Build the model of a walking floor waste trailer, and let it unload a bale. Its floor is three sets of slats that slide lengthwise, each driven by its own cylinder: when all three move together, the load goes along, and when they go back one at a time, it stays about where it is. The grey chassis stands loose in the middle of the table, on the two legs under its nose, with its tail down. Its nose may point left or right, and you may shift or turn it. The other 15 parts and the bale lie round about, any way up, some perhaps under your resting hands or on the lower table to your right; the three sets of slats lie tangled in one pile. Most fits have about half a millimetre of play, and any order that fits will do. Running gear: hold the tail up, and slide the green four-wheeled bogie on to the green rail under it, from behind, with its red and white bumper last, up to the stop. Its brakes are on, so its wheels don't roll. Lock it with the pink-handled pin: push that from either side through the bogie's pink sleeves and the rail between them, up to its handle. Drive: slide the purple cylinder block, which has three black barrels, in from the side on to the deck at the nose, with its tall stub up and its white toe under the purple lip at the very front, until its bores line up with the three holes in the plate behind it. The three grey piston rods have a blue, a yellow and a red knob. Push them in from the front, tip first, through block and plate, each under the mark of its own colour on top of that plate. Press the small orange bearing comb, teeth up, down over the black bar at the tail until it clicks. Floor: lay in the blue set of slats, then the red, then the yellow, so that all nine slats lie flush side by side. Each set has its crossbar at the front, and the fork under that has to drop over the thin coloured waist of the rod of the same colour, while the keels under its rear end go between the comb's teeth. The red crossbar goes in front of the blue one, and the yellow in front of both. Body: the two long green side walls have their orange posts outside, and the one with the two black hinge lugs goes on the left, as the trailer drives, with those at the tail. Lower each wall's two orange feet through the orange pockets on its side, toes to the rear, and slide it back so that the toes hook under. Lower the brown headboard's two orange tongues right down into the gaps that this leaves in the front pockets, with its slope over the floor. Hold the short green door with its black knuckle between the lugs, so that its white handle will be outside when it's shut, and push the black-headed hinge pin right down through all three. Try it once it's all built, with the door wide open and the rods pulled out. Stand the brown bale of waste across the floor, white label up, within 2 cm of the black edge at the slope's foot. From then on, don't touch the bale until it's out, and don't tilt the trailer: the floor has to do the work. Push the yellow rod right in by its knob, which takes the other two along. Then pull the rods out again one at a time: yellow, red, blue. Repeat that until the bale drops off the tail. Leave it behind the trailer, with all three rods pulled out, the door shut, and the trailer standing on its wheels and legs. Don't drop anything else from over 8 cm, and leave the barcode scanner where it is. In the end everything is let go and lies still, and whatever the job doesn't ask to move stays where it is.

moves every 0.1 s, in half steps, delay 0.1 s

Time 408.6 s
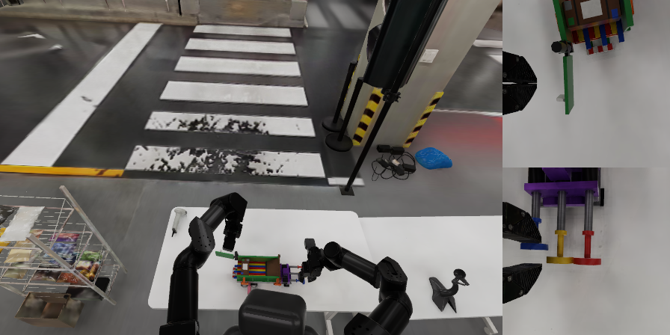C546 R582833370500600500600500499026e628725321 L482803406482598503404482520000e462709347

R514500500 Le490498499
R514500502 Le490498499
R514500502 Le490498499
R514500500 Le490498499
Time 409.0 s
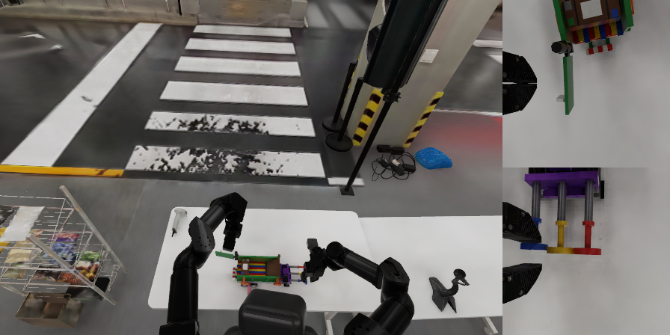C546 R585833370499600500600501499026e629724320 L482803406483598503404482520000e462709347

R508500499 Le490498499
Le490498499
Le490498499
Le490498499
Le490498499
Le490496499
Le490496499
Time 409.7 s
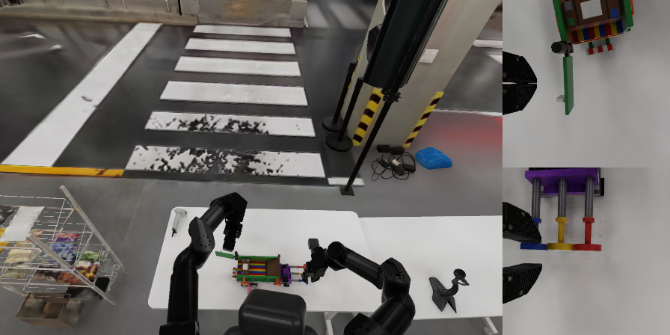C546 R585833370499600500600501499026e629724320 L482803406483598503404482520000e462709347

Le490496499
Le490498499
Le490498499
Le490498499
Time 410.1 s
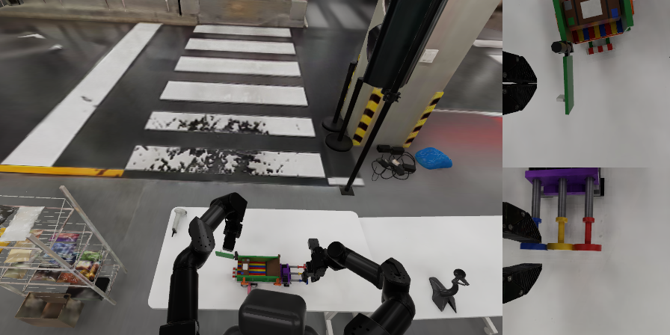C546 R585833370499600500600501499026e629724320 L482803406483598503404482520000e461709347

Le490498499
Le490498499
Le490498499
Le490498499
R494502503 Le490498499
R484502504 Le490498499
R484502534 Le490498499
R484502561498502502500 Le490498499
